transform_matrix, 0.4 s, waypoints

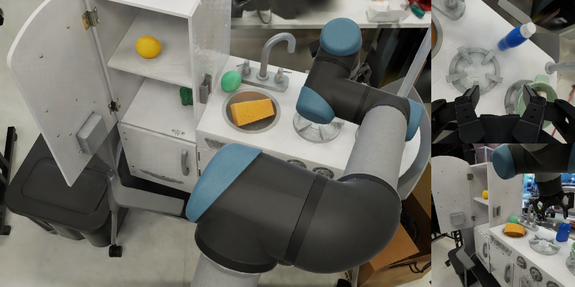R 778 -198 251, 32 -22 -92, 27 -91 31, 60. Camera -8 61 1138, 57 3 -82, 6 -100 0
matrix: 0.907 0.268 0.325 0.778 0.348 -0.911 -0.222 -0.198 0.236 0.314 -0.919 0.251; gripper: 0.060

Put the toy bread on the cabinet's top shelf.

matrix: 0.923 0.297 0.246 0.751 0.346 -0.919 -0.188 -0.336 0.170 0.258 -0.951 0.216
